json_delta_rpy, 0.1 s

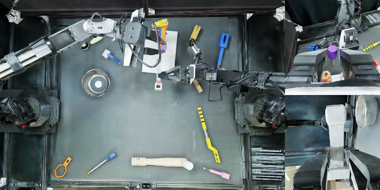R 126 -56 163, 4 100 -2, 0 -2 -100, 18. L 190 -52 281, -11 -91 -41, -97 19 -15, 15. Camera 1 -7 855, 8 2 -100, 0 -100 -2

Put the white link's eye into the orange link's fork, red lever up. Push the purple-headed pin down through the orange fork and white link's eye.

{"right": {"grip": 0.01}, "left": {"position": {"x": 3.6, "y": 0.1, "z": -0.1}, "rotation": {"roll": -0.1, "pitch": 0.9, "yaw": 0.8}, "grip": 0.00}}
